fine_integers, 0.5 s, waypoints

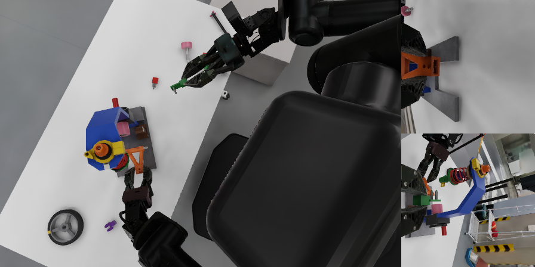R 299 -217 301, 62 70 -36, 67 -71 -23, 16. L 380 64 63, 44 -62 -65, 83 56 1, 30. Camera 161 16 958, 7 -16 -98, -93 -38 0
29879,-21737,30088,-20954,-6447,-12813,1577,38027,6450,6336,10938,20553,-4866,2984

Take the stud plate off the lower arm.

29896,-21748,30114,-20952,-6438,-12817,0,39606,4031,4841,10782,20663,-5015,0
